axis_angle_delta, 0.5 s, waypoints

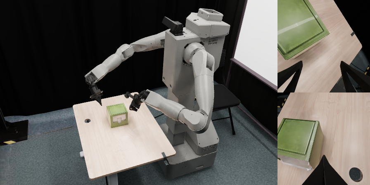R 650 -73 159, -22 66 -72, 97 17 -14, 0. L 423 2 151, 27 -61 -74, -61 -70 36, 79. Camera 885 1440 1298, -28 -78 -56, -94 34 0

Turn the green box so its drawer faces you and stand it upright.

right position: 0.5 0.8 0.1; rotation: 0.24 -0.49 0.84 1.7
left position: 0.2 -0.7 0.6; rotation: -0.38 -0.20 0.90 1.2; gripper: 8.0
